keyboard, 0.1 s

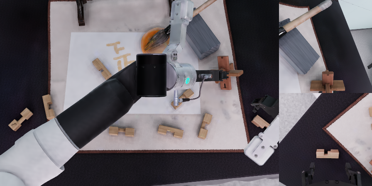R 289 791 193, 0 100 0, -76 0 65, 70. L 170 796 304, 64 71 29, 77 -59 -24, 25. Camera 860, -2 95 31, 100 2 0

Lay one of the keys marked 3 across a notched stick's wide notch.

L> z3
